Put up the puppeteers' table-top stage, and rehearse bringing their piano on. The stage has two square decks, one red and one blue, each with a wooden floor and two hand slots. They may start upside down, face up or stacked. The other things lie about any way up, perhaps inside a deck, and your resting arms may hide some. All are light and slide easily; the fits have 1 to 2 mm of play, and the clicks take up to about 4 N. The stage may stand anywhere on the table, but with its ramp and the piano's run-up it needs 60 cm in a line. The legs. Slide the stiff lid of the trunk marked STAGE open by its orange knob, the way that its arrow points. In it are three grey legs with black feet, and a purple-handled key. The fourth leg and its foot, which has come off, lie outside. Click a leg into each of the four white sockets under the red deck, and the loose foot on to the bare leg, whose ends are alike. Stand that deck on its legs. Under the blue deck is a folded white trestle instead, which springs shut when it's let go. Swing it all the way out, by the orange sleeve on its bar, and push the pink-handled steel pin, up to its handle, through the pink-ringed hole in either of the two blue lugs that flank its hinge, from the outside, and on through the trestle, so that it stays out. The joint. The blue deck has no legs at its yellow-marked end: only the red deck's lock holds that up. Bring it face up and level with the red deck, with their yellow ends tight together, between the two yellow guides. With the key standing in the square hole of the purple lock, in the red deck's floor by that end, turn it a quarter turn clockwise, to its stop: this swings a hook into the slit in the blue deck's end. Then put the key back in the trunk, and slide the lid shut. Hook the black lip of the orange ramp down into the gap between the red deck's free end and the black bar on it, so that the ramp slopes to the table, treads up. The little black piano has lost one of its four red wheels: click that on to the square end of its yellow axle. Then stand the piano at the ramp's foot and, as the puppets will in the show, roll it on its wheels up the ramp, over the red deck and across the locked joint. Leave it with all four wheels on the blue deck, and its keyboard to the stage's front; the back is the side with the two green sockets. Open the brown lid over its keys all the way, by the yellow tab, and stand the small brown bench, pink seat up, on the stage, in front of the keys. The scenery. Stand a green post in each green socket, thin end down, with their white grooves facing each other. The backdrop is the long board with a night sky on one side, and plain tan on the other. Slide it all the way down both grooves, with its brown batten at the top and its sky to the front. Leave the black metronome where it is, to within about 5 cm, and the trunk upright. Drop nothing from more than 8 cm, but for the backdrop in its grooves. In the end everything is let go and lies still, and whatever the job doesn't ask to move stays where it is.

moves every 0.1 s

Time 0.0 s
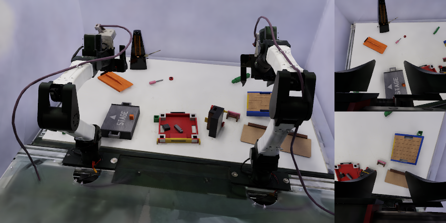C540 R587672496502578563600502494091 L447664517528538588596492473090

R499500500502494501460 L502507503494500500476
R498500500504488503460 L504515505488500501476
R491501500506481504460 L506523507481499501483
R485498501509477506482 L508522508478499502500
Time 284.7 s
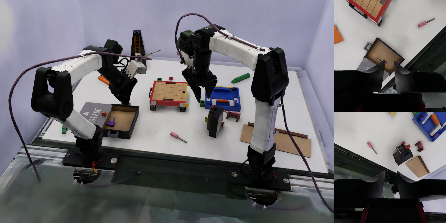C540 R533673473498598520589493544037 L460686484547585526550499414027

R464518495494495496500 L468472512503484498500
R464522494494494496500 L470472511504486498500
R464525494493493497500 L470473511504486498500
R465527494493492497500 L471473511505486498500
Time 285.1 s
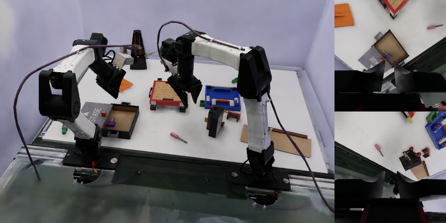C540 R520681472501599514584492553037 L447680488539585535569499427027

R467531495493492498500 L474474511505486498500
R468534496493490498500 L476475511504487498500
R470536497493490499500 L476477511504486498500
R473539498493488499500 L477478512504485498500
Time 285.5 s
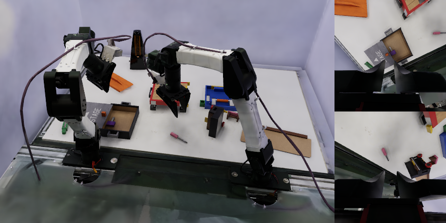C540 R511691471503600507579493561037 L438675491532585542580499440027

R477541498492487499500 L479480511504485498500
R481539498493487499500 L481481511504485499500
R485530498494490499500 L486483510503488499500
R489525498494489500500 L486484509503487499500
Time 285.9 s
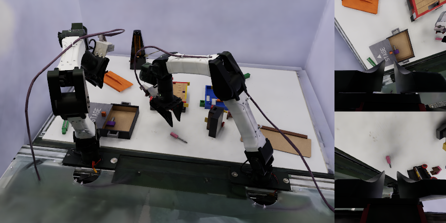C540 R507702472506600501573495568037 L433672492528585546586499449027

R492521497494488500500 L487485509504486499500
R494520497493488499500 L486485509504485500500
R495519496493489499500 L488485509504486500500
R496515496494491499500 L490485509505489500500
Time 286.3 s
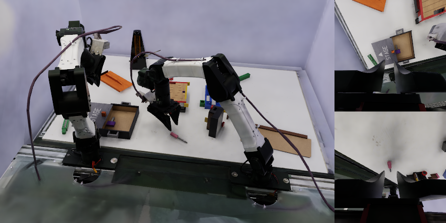C540 R505709472507600496565498576037 L429670493522585548592499460027

R498509495496494499500 L490486509505487500500
R498504496497496500500 L490487509505485500500
R498501496498498500500 L489486510505483500500
R499502496 L490485511506484500500
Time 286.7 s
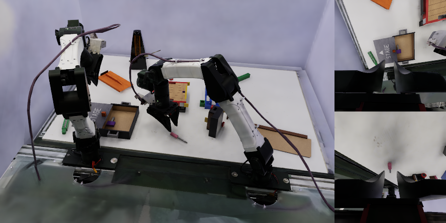C540 R504710472506600495563500578037 L427670493516586548595499470027

R499502495 L490483512507481500500
R499502495 L490483512507477501500
R500502496 L491483513508473501500
R500502497 L493483513508470501500
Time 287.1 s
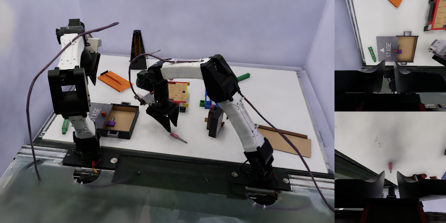C540 R504710472506600495562500578037 L425670493506588548599499489027

R500501498 L494483513509477501500
L494483513510483501500
L495483514511490501500
L497483514511494501500
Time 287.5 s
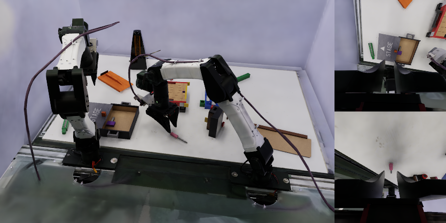C540 R503710471506600494562501578037 L424670493499588547600500503027

L498483514511496501500
L499483513511497501500
L499484512510498500500
L499488509508499500500
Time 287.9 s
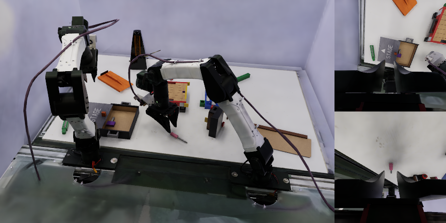C540 R503710471506600494562501578037 L424666495497584553600500506027

L500494506504500500500
L500499503
hold
hold
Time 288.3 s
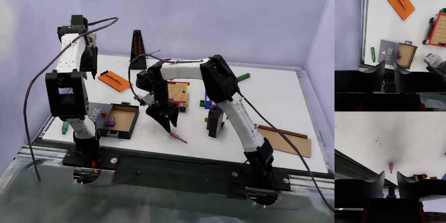C540 R503710471506600494562501578037 L424665496496583556600500506027

L500502499
L500502499
L500502499
L500502499
L500502499
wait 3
R503506499500499500500
R505511497500497500500
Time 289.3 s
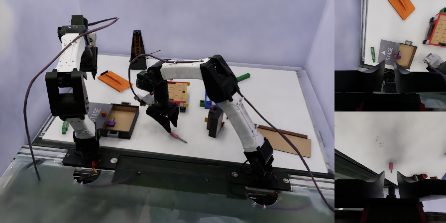C540 R504710471507600494562501578037 L424665496496583556600500506027

R505512497
R505514497
R501512500
R500512501
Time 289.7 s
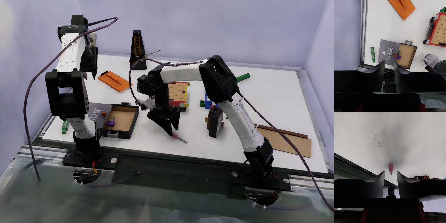C540 R505714470508599493561501579037 L424665496496583556600500506027

R500512501
R501510500
R501510500
R501511500
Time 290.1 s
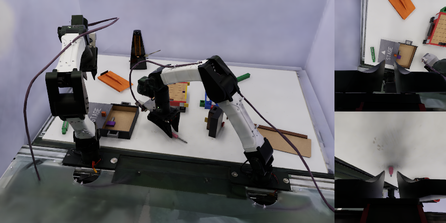C540 R505716470508599493561501579037 L424665496496583555600500506027

R501510500
R501509500
R501507500
R502506500
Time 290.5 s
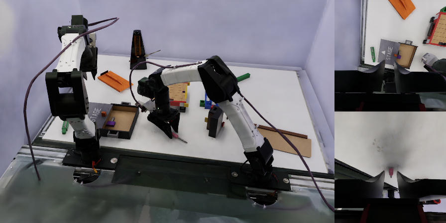C540 R505717470507600494561501579037 L424665496497583555600500506027

R503506499
R503506499
R502504500
hold
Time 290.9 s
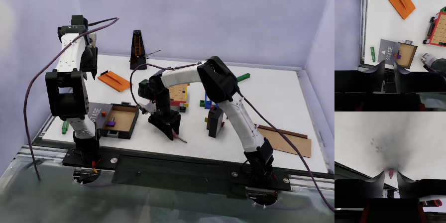C540 R506719470508599493560501580037 L424665496496583555600500506027

R499498501
R500498501
R500498500
R501498500
R501498500
R501498500
R501498500
R501498500
hold
